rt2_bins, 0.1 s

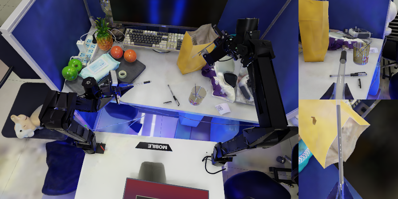R 417 -223 360, 77 23 -60, 30 69 65, 3. L 276 136 177, 33 -94 0, -94 -33 2, 8. Camera -176 14 894, 47 3 -88, 9 -100 1

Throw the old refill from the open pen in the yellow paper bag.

0 138 127 134 120 118 131 255 128 128 128 128 128 128 255
